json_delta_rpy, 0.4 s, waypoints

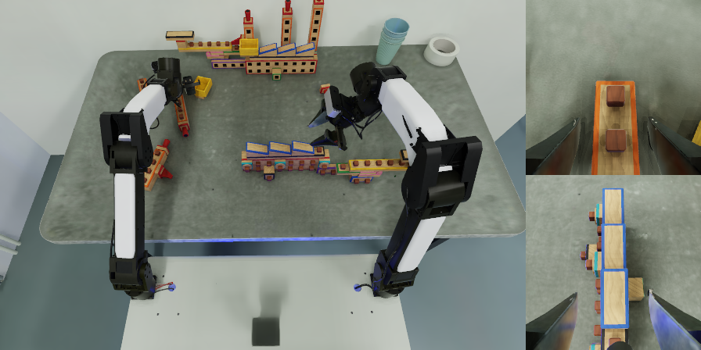R 355 -134 162, -2 70 -71, 100 1 -2, 53. L 655 300 26, 69 19 -70, 27 -96 1, 53. Camera -125 -9 823, 48 1 -88, -1 -100 -1

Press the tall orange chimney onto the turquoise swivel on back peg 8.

{"right": {"position": {"x": 0.0, "y": 0.0, "z": -0.1}, "grip": 0.61}, "left": {"position": {"x": 7.3, "y": 1.7, "z": -9.3}, "rotation": {"roll": -0.1, "pitch": 0.5, "yaw": -0.8}}}
